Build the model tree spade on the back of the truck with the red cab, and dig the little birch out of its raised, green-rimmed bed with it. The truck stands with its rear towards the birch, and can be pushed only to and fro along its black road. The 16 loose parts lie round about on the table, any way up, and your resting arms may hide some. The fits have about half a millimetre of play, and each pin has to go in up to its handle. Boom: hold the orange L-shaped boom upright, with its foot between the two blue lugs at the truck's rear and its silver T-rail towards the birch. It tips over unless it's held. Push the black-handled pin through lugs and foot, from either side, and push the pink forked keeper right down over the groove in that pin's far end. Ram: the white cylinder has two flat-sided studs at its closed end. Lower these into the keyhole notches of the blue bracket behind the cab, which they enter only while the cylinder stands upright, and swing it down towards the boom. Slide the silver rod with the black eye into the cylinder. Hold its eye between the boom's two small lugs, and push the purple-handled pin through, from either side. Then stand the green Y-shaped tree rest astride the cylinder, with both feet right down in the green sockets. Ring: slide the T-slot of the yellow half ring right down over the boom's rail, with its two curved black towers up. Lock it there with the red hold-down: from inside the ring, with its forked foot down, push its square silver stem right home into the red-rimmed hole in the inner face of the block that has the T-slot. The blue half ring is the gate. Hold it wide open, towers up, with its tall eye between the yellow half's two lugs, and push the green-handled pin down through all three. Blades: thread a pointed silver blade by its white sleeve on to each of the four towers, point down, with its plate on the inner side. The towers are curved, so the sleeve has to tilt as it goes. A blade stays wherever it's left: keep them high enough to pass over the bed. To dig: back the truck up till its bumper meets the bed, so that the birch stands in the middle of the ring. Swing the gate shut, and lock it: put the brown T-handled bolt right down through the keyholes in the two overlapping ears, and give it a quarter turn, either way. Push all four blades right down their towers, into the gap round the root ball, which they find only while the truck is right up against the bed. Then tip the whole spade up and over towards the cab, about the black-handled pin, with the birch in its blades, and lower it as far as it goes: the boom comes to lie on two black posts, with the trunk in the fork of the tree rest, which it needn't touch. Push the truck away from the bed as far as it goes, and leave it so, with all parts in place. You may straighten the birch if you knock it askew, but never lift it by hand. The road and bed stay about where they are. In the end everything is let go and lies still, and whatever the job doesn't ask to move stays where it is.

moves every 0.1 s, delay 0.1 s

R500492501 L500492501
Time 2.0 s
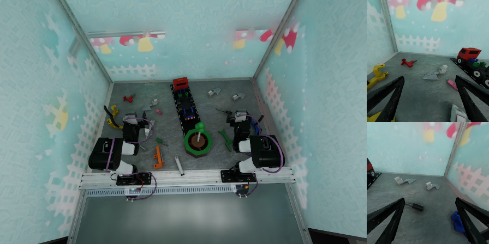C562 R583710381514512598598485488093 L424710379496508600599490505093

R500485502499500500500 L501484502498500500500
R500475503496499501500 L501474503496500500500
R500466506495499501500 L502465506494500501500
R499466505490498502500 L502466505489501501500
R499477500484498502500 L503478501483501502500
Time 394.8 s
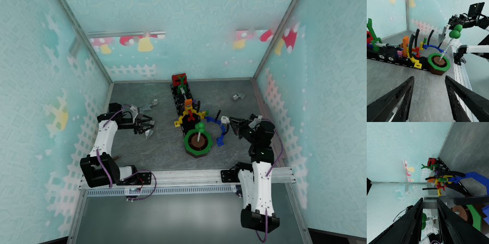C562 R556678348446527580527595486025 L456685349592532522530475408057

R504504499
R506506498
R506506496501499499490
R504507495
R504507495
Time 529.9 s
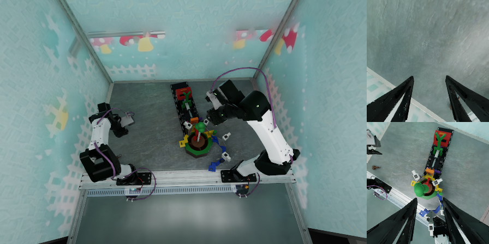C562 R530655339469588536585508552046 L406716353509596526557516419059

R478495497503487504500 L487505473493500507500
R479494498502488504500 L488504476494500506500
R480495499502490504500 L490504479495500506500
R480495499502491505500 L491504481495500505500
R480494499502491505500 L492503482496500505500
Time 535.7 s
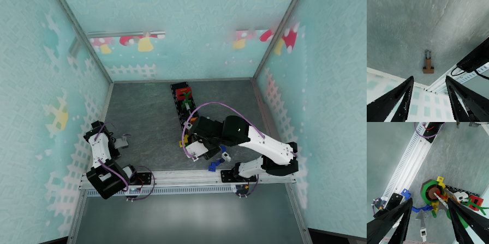C562 R514669307466594507449476583064 L395721316486599492554500416059

R516524482506473491500
R518527482506473490500
R520530483506473489500
R523532485506473489500
R525534487506473489500
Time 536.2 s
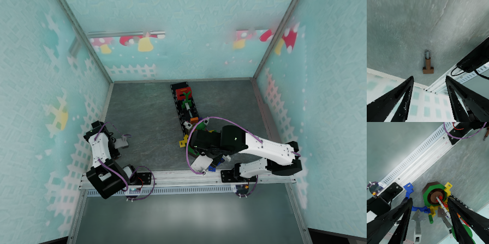C562 R518678299475597502423479560064 L395721316487599491554500416059

R529537489506474488500
R531538490506475487500
R524528494505482490500
R523527497504485491500
R522525499504488492500
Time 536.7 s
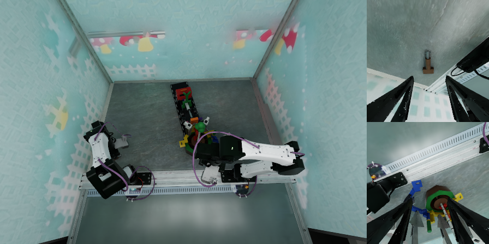C562 R527691294488599501406488531064 L395721316487599491554500416059

R524527498504489491500
R520519499503492493500
R517516500503494494500
R516515502503496494500
R517517502503496493500
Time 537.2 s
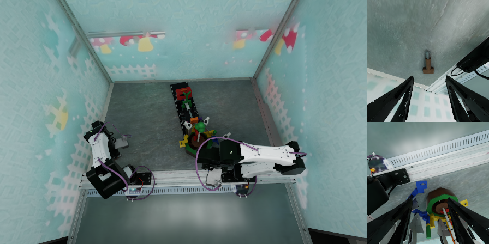C562 R531698293493600502402493520064 L395721316487599491554500416059

R517515501502497493500
R515514501502497494500
R514511501502498495500
R514511501502498495500
R514511502502499495500
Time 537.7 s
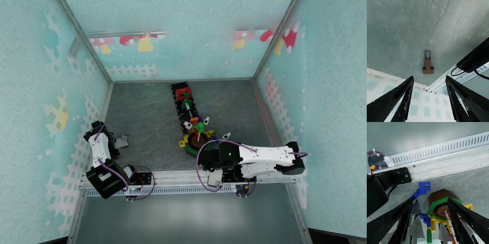C562 R533702293495600503402495517064 L395721316487599491554500416059

R514513502502499495500
R513510502502499495500
R512508502502499495500
R511505502502499495500
R511505501502500495500
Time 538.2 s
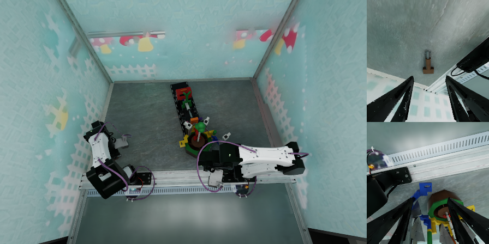C562 R534704293496600503401495516064 L395721316486599491554500416059

R512505501501500495500
R512505501501500495500
R512505502501500495500
R512505502501500495500
R512505502501500495500
R512505501501500495500
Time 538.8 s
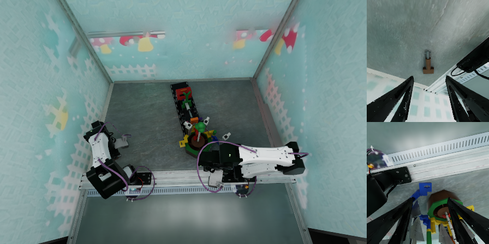C562 R534704293496600503401495515064 L395721316486599491554500416059

R512505501501500495500
R511504501501501495500
R511504501501501496500
R511503502501501496500
R511503502501501496500
R510503502501501496500
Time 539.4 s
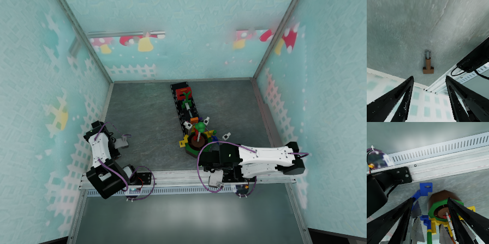C562 R534704293496600503401496515064 L395721316486599491554500416059

R510503501501501496500
R510503501501500496500
R510503501501501496500
R510503502501501496500
R510503502501501496500
R510503502501501495500
R510503501501501495500
R510503501501501496500
R510503501501501496500
R510503502501501496500
R510503502501501496500
R510503502501501496500
R510503501501501495500
R510503501501501496500
R509503501501500496500
R509503501501501496500
R509503501501501496500
R509502501501501496500
R508512501501501496500 L499510500500500500495
R507522501500500496500 L497520499500500500495
R506530501500500497500 L495529499500500500484
R501529501 L493528501501500501487
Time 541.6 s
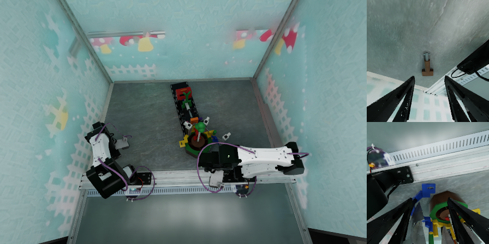C562 R536708293500600504401499515064 L395725315487599490553498416053

R498521500 L492520504502500502491
R496517501 L492515506503500503500
R497514501 L492513505503500502500
R499512501 L493511503
R500511501 L494509502
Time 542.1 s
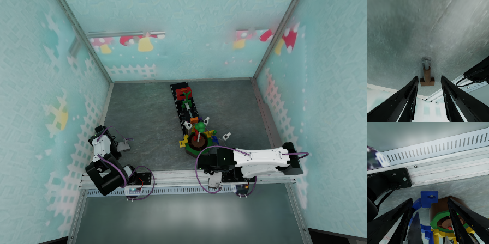C562 R536716293499600504401499514064 L394733315487599490553498416042

R501510501 L495508502
R502511501 L496508502
R502511501 L496509500
R502511501 L496509500
R502508501 L496507501
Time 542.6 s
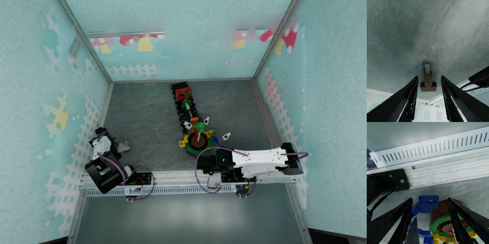C562 R535720293499600504401498514064 L393737315487599490553499415042

R502506501 L497504501
R503504501 L498502502
R503503501 L498501501
R504503501
R504503501
